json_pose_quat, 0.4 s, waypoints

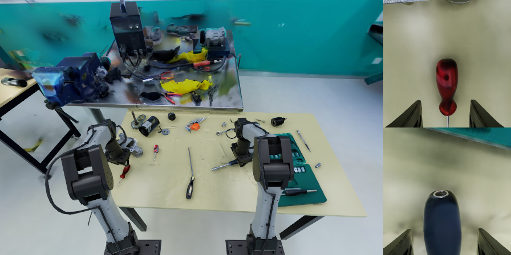R 385 -233 17, 1 -4 -100, -97 -25 0, 56. L 342 336 66, 3 -1 -100, -24 -97 0, 43. Camera -113 -15 809, 68 2 -74, 1 -100 -3
{"right": {"position": [0.385, -0.233, 0.017], "rotation": [0.013, 0.791, -0.611, 0.019], "gripper": 0.056}, "left": {"position": [0.342, 0.336, 0.066], "rotation": [0.002, 0.993, -0.118, 0.014], "gripper": 0.043}}

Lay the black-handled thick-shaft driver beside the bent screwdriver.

{"right": {"position": [0.387, -0.232, 0.060], "rotation": [0.004, 0.821, -0.571, 0.005]}, "left": {"gripper": 0.044}}
